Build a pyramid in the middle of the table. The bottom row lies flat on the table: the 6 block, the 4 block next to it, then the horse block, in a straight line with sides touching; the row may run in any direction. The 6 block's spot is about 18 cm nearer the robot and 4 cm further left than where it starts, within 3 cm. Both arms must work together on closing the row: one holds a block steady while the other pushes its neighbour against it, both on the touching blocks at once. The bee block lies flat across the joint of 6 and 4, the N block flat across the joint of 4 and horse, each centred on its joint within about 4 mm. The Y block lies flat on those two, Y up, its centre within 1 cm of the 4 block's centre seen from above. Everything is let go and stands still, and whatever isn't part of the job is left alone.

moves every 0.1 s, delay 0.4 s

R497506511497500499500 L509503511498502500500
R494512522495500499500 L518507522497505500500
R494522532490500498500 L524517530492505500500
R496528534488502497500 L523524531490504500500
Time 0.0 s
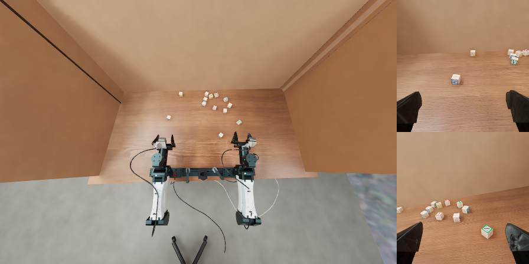C572 R575674308504500600598518496094 L447680304501511599600500499093

R497528535487502497500 L522522531490503500500
R498514523492502497500 L512514520494501500500
R498501527496502497500 L514505522496502499500
R496493534500501497500 L519494529500503498500
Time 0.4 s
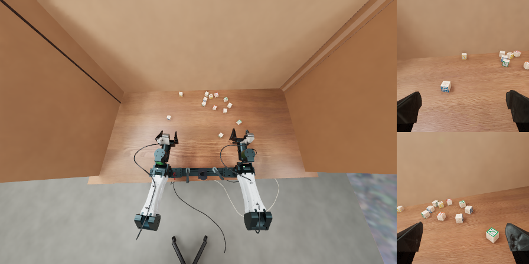C572 R572681318502510599599517496094 L455683314510516598599501490093

R494499542497501496500 L525497536498505498500
R496500530497501497500 L517498526498503498500
R495496531499501497489 L518495526499504498500
R494495536499501497489 L524492531500505498500
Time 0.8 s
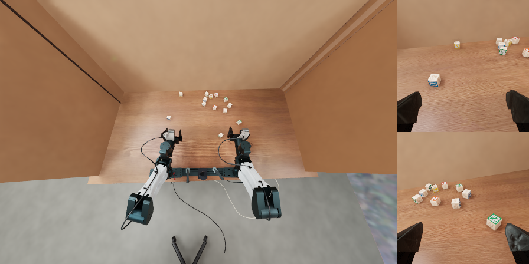C572 R571687324502520598599515495094 L460688320513522597599502486093

R493502543497501497494 L530496537499507498500
R495497532500501497500 L522495527500505498500
R495499532499501497490 L523495527499506498492
R494500536498501497490 L527495531499507498492
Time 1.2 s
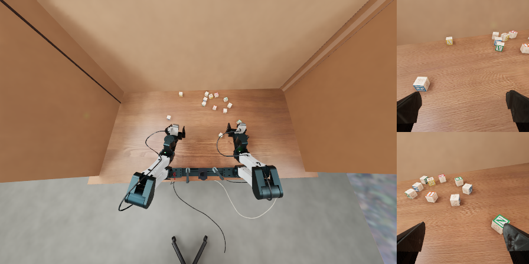C572 R569694335503531595599512493083 L467693330517530594598502482093

R493503544496501497495 L532498538498509498500
R495500532498501497500 L524499526499507498500
R494500532498501497490 L525499525499507499493
R493504536496501497490 L529500529498508499493
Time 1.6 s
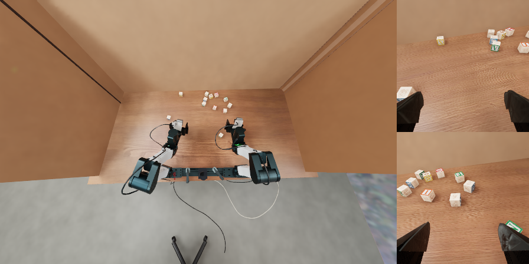C572 R568698343503537593599510493074 L472694337521533592597502478086

R492507543495501496495 L533501537497509500500
R494501533498501497500 L525499526499507499500
R494501532498501497500 L526499526499508500493
R494505534497501497500 L529501529498509500493
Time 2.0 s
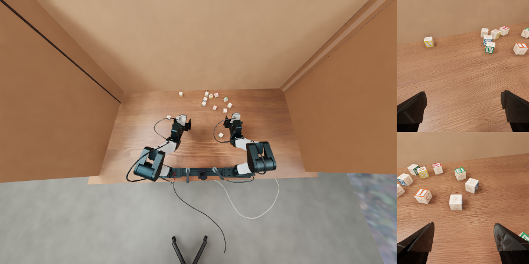C572 R566703352504545589599508492064 L479697346526537589596500472079

R493510540496501497500 L534502536498510501500
R495505529498501497500 L526499526499508500500
R498502521499501498500 L526499525499508501492
R501502516500501498500 L529501529499508501492
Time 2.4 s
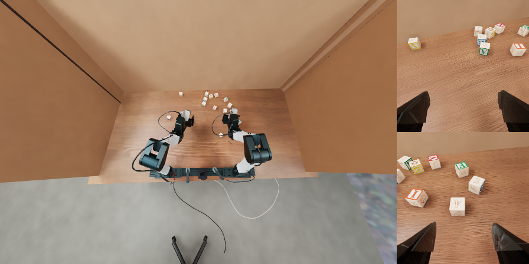C572 R564708363505553585599505491064 L486700356532542585594499465073

R502506516500501498500 L534503536499510501500
R502504513 L526502525499508501500
R501498511 L526502525499508501494
R500492511 L529501529499509501494
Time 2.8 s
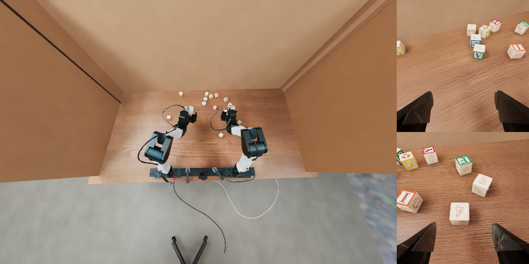C572 R564712367506556583599504491064 L492701363535545582592499461065

R500491511 L534503536498510501500
R499492511 L527502524499508501500
R499492511 L525502522500508500500
R500494507 L525503521500507501500
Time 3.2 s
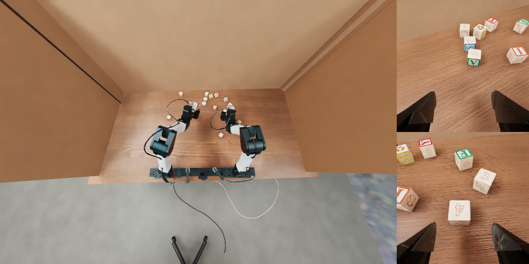C572 R564715368506558581599503490064 L499704372539549578589499455060

R501498503 L525504523499507501500
L523505519499507501500
L520503517500506500500
L516500513501505500500
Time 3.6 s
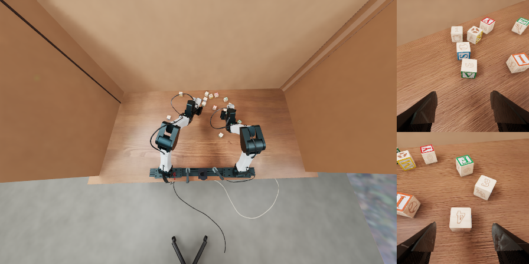C572 R564713370507556583600503490064 L506707381543553573586499450060

L513503509500504500500
L512504506500504500500
L512506506500503500500
L511507505499503500500
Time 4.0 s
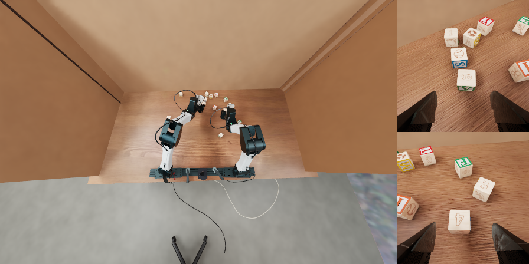C572 R564713371507556583599502490064 L509709385545555571585499447060

L511508505499503500500
L511507506
L510504505
L509501503
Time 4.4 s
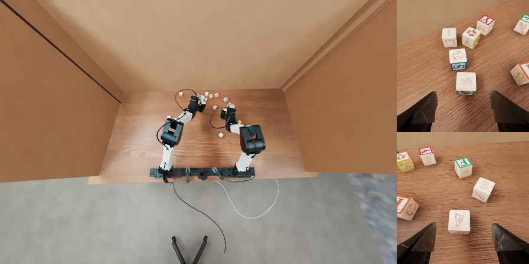C572 R564713371507556583599502490064 L510711386545556569584499446060

L509499503
L509498503
L509498503
L508498503
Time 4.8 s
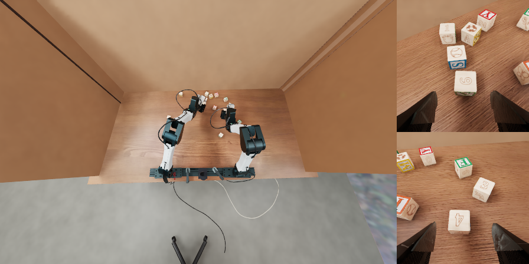C572 R564713371507556583599502490064 L511713387545557569584498446060

L507499502
L504501501
L502501500
hold
hold
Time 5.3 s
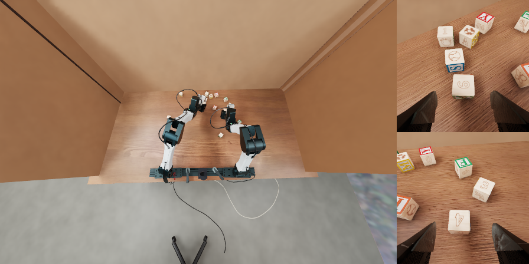C572 R564713371507556583599502490064 L513713388546556568583498445060

hold
R497504503 L499504504
R494509506 L498509508500501500500
R494515509 L499516510
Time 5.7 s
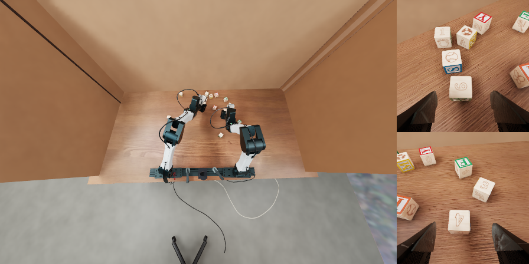C572 R564713371507556583599502490064 L513713388547556568583498444060

R495518510 L499521511499502500500
R498517509 L500520509
R501515507 L501516508
R502511506 L500510506
R502508505 L500505506
